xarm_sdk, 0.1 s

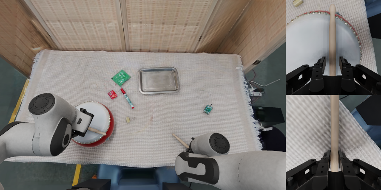R 280 -281 21, 0 0 -100, -76 64 0, 15. L 345 266 158, 0 0 -100, -96 27 0, 30. Camera 219 -14 889, 38 1 -92, 5 -100 2
right.set_servo_cartesian([280.3, -280.7, 20.6, 179.9, 0.1, -130.1])
right.set_gripper_position(150)
left.set_servo_cartesian([345.1, 265.5, 158.1, -179.9, 0.2, -105.8])
left.set_gripper_position(305)

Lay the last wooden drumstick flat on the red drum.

right.set_servo_cartesian([280.4, -280.7, 20.8, 179.9, 0.2, -130.1])
right.set_gripper_position(0)
left.set_servo_cartesian([345.5, 264.5, 155.3, -180.4, 0.0, -105.6])
left.set_gripper_position(306)
